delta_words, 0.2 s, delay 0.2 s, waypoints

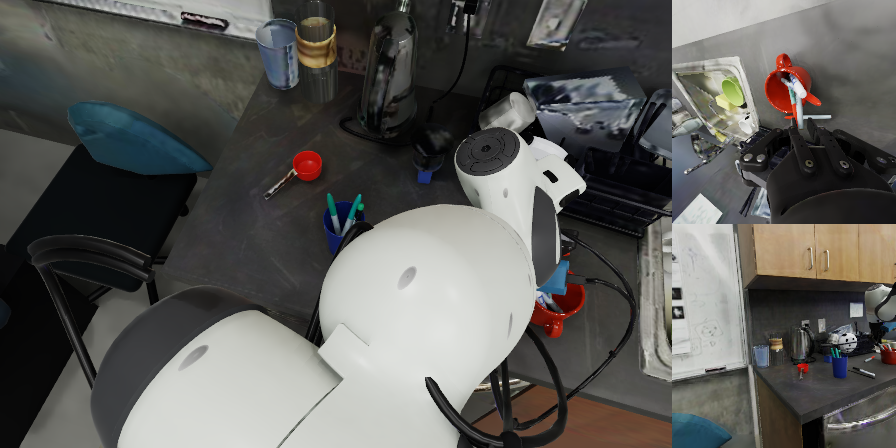R 317 713 357, 47 88 7, -83 41 38, 26. Camera 836, -2 86 50, 100 2 0

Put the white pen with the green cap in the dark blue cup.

R left 1 near 3 tipaway 0
